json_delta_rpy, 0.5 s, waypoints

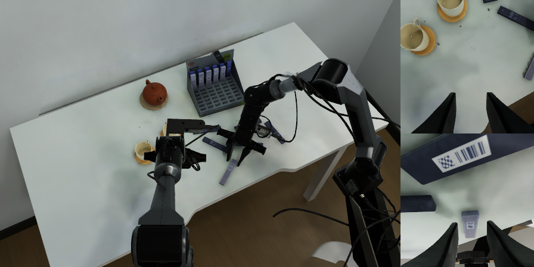R 234 -13 24, -34 48 -81, -82 -57 1, 32. L 246 182 164, 33 -17 -93, -48 -88 -1, 31. Camera -250 365 1123, 48 -25 -84, -46 -89 0

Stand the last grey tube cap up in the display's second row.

{"right": {"position": {"x": 1.9, "y": 1.2, "z": -10.1}, "rotation": {"roll": 0.0, "pitch": -0.4, "yaw": 0.4}}, "left": {"position": {"x": -0.3, "y": -0.4, "z": -0.2}, "rotation": {"roll": 0.2, "pitch": -0.1, "yaw": -0.1}}}
